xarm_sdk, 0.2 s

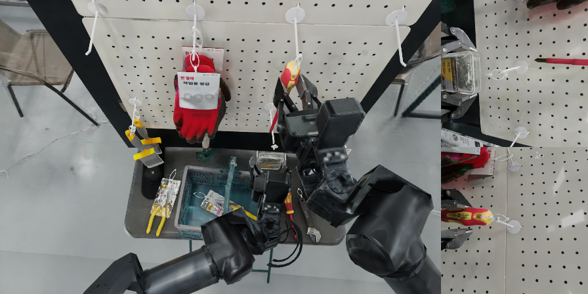R 657 -40 612, 97 25 -5, 25 -97 -2, 30. L 639 -42 340, 98 -4 -21, -4 -100 0, 64. Camera 302 54 1060, 44 4 -90, 9 -100 -1
right.set_servo_cartesian([657.0, -39.7, 611.8, -156.4, -87.0, -9.2])
right.set_gripper_position(241)
left.set_servo_cartesian([639.0, -42.1, 340.2, 179.8, -77.8, -2.0])
left.set_gripper_position(509)

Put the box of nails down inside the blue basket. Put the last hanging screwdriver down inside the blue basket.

right.set_servo_cartesian([627.1, -41.0, 616.1, -152.7, -86.8, -12.6])
right.set_gripper_position(97)
left.set_servo_cartesian([615.2, -43.6, 344.9, 180.1, -77.9, -2.6])
left.set_gripper_position(356)
